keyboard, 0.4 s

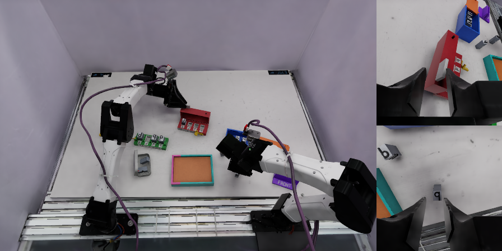R 177 812 358, 15 86 48, 95 1 -33, 29. L -34 789 660, 98 18 -12, -3 -41 -91, 35. Camera 881, -2 83 56, 100 2 0

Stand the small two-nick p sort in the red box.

R> f1
